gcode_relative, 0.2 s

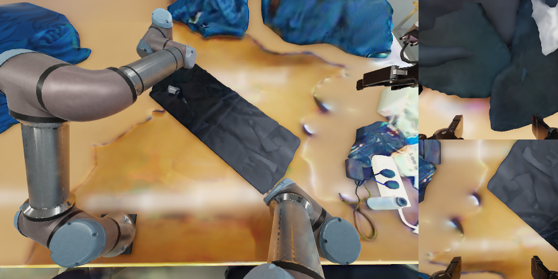R 374 -430 408, 45 1 -89, 2 100 2, 88. L 806 230 43, 18 19 -97, -73 68 0, 88. Camera 77 1 759, 39 -1 -92, -1 -100 0

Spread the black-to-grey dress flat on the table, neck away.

T2 G91 G1 X0.0 Y0.0 Z0.0 A0.2 B-0.1 C0.0 S54.6
